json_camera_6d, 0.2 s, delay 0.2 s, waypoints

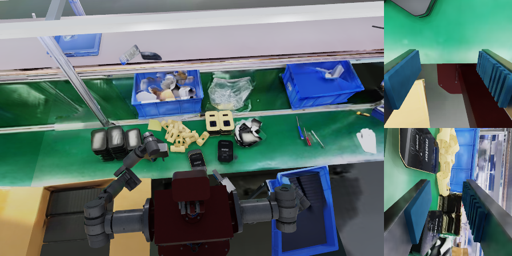R 135 266 1313, -51 -63 58, -12 -62 -78, 30. L -196 181 1295, 2 48 88, 100 -7 2, 56. Camera 1376, -1 -47 -88
{"right": {"position": [0.135, 0.266, 1.313], "rotation": [-0.855, 0.460, -0.239, -0.117, -0.620, -0.775], "gripper": 0.030}, "left": {"position": [-0.196, 0.181, 1.295], "rotation": [-0.073, -0.874, 0.480, 0.997, -0.075, 0.016], "gripper": 0.056}}

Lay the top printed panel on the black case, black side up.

{"done": true}
